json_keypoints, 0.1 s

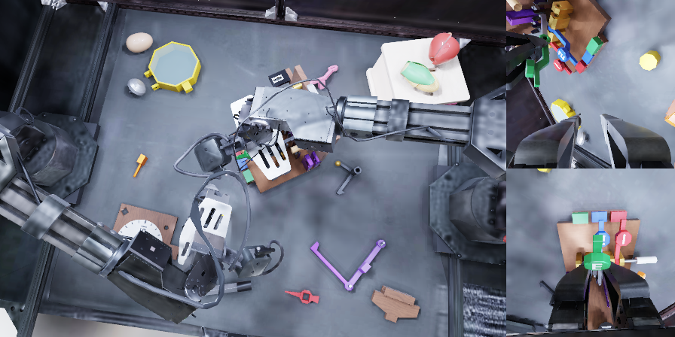R 54 -3 96, 2 2 -100, 84 54 3, 7. L -51 81 129, 69 4 -72, -69 30 -65, 19. Camera -128 -18 718, 23 4 -97, 13 -99 -1
{"right": {"points": [51.8, -6.4, 215.8, 43.0, -10.6, 95.5, 65.5, 3.8, 96.3]}, "left": {"points": [-134.1, 75.8, 214.9, -64.5, 86.6, 115.8, -37.2, 74.7, 141.5]}}

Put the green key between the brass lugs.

{"right": {"points": [46.7, -19.9, 201.3, 40.4, -24.5, 81.2, 57.2, -13.8, 81.5]}, "left": {"points": [-135.5, 77.5, 224.4, -68.0, 86.3, 123.7, -40.6, 74.1, 148.4]}}
